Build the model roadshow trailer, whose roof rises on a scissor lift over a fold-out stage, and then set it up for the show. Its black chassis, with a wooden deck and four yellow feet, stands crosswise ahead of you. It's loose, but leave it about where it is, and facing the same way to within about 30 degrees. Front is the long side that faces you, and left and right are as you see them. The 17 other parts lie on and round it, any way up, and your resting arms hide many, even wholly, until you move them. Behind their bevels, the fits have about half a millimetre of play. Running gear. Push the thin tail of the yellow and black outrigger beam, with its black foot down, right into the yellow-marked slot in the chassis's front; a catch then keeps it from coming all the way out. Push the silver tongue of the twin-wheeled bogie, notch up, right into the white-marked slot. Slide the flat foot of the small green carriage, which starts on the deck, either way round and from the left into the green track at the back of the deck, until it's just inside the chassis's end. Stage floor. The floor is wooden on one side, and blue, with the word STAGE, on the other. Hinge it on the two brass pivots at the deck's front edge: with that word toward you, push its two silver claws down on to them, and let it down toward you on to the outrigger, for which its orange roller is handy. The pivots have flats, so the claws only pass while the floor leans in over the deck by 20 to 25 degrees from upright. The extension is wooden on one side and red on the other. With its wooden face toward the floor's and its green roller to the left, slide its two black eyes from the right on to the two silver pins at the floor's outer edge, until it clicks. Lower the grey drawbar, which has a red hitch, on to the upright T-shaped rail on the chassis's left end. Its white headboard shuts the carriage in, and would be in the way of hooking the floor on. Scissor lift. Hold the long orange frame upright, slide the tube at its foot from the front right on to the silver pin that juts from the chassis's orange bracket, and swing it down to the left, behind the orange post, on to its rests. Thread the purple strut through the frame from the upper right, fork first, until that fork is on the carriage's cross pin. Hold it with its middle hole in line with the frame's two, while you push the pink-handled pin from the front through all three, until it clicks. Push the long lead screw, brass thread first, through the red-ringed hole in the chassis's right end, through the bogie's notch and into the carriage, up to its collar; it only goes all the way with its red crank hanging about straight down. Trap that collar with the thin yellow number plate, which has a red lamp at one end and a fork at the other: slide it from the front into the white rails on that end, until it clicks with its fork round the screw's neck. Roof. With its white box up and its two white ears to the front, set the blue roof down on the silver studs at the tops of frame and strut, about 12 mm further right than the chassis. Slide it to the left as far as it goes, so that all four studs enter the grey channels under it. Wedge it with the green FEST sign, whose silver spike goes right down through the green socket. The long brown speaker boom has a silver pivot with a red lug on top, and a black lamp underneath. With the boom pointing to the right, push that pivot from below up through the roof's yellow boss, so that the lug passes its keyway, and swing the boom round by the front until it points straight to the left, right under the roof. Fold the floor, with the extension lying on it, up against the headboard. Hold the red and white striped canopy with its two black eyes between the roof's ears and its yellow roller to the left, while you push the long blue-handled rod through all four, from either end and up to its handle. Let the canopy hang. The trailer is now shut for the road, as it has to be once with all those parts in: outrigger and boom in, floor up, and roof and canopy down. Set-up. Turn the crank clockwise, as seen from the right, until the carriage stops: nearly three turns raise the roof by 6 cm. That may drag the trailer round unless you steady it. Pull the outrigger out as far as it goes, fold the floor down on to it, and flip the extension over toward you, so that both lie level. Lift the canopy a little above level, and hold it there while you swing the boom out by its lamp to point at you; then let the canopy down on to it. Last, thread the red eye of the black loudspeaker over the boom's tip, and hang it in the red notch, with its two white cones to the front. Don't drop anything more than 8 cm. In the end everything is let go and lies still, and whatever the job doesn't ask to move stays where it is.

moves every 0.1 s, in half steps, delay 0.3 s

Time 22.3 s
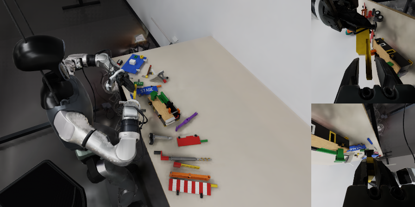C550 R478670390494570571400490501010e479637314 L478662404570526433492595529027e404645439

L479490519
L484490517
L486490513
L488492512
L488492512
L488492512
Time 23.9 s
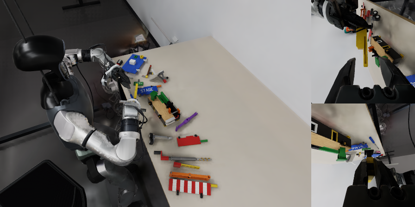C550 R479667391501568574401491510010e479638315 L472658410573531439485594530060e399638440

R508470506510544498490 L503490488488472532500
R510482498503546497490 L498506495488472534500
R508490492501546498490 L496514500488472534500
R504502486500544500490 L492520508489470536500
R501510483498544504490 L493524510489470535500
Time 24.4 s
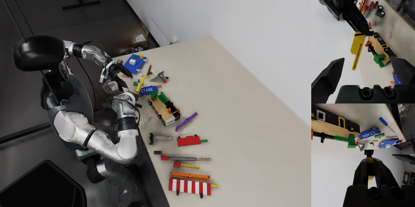C550 R482659394528561574409492541010e479640318 L473652407577543453460590517082e395628440

R492528477494544508490 L493526517489468535500
R487540475492544514490 L493532521489468535500
R476560479487538520490 L493532525488470532500
R471572485485532524490e508488527 L493532525487470529500
R474562489487520520490 L493526521489478521500
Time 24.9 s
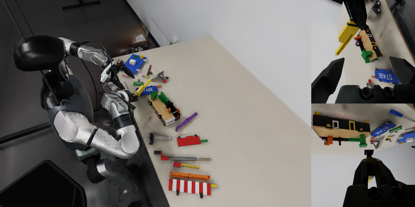C550 R482661391548563560428490569010e480644324 L472656410574559467437578499082e395625440

R475570487485516520490 L497524516488482519500
R476578485481512518490 L501524518488482519500
R478582486478512516490 L504524521488480519500
R485582480475512513490e494512519 L504530521486480522500
R490586474471512511490 L504534517483480523500
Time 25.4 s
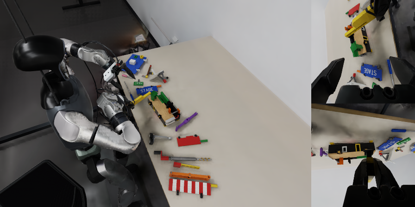C550 R476675389547576545443488581010e480645330 L471660413568567472427566481082e397628440

R492580473472510510490 L504532515482482521500
R506570487479506508490 L507542509479484524500
R520562500486504507490e503494514 L509548504475486526500
R516542503491502505490e507486514 L510558491471490531500
R504522500 L507566488470492533500
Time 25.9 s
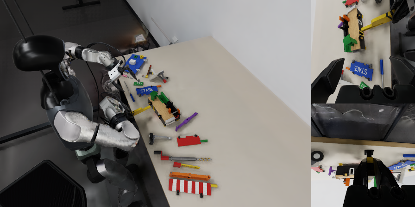C550 R476691385544586526451499587010e479648333 L472666415561573471422550463082e402634441

R493510497 L503566477473498532500
R492506499 L498558475478502530500
R494504499 L496548474485504524500
R494502499e506484507 L497530486492502514500
R496502498e508480508 L498524488493502510500
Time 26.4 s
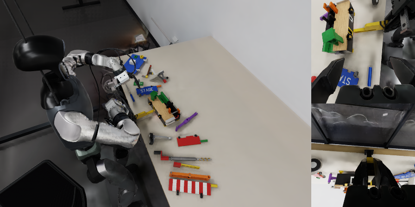C550 R478696386543587522453501588010e479646335 L474680410544577455415520452082e409642440

R494502498 L500520489493502510500
R495504496 L500520485493504510500
L501516487494504508500
L500516489495504507500
Re507480509 L500514489496504505500
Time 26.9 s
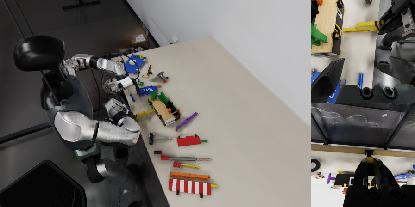C550 R477696386543588522452501588010e480644337 L473685407536578449413508451082e413646439

Re506478511 L500514489498504506500
L500514489498504506500
L501508492
L502504496
hold
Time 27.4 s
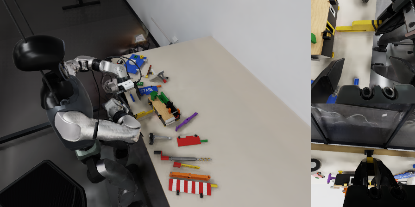C550 R478696385543588522452501588010e481643337 L473688405531577445412501452082e414648438

hold
hold
hold
hold
hold
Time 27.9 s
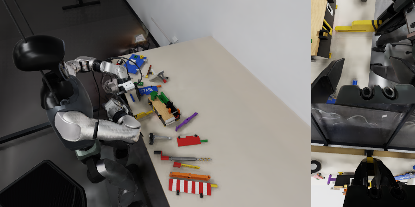C550 R477696385542588522452501588010e481642338 L473688405531577444412501452082e415648438

hold
R500498504502498501490
R500494509504498502490
R501494507
R503496503
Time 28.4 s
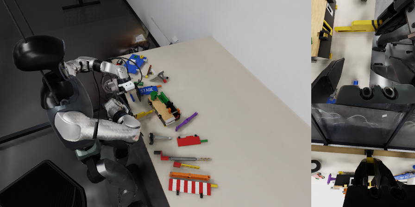C550 R477696386542588523451500587010e481642338 L473688405531578445412502453082e415648438

hold
hold
hold
hold
hold
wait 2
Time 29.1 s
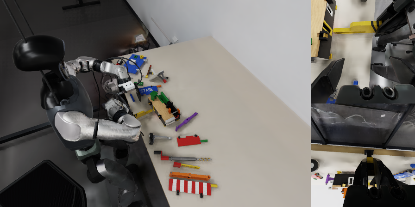C550 R477695386542588524451499587010e481642338 L473688405531577445412502453082e415648438

R506500502
R509500504
R511500505
R514500504
R513500506
R515500506
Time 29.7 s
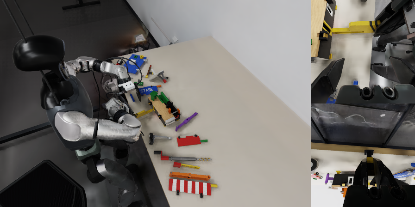C550 R479695387542588524451499587010e481641338 L473688405531577445412502453082e415648438

R514500508e505482509
R514500508e505480509
R509504504
R502506501
hold
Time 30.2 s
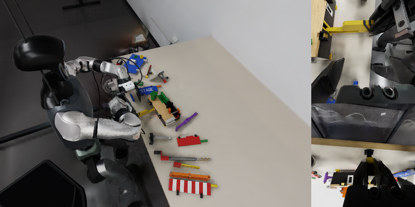C550 R482695389542587525451499587010e482640338 L473688405531577445412502453082e415648438

hold
hold
R511502505
R521500511
R527500514
R528500516
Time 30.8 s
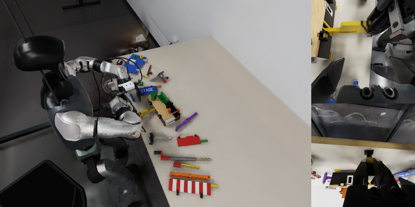C550 R482695389542588524451499587010e482638339 L473688405531577445412502453082e415648438

R530500517
R530500515
R529500515
R529500515
R528500516
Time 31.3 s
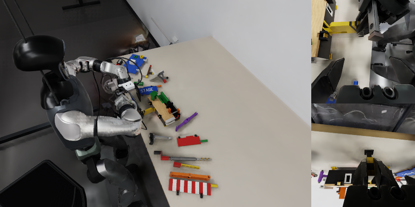C550 R488695392542588524451500587010e482636341 L473688405531577445412502453082e415648438

R530500515
R529500515499502502490
R523500512
R519500511
R510500507
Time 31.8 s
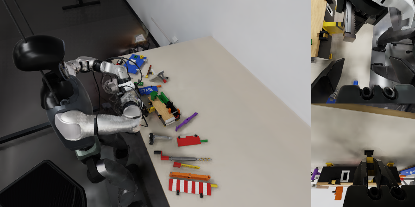C550 R494695396542588524451500587010e482635343 L473688405531577445412502453082e415648438

R511500505
R513500506
R514500508
R515500506
R509500504
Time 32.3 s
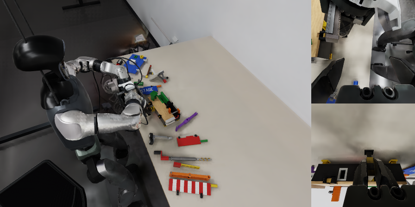C550 R498695397542588524451500587010e481634345 L473688405531577445412502453082e415648438

R506500502
R504500502
R504500502
R504500502
hold
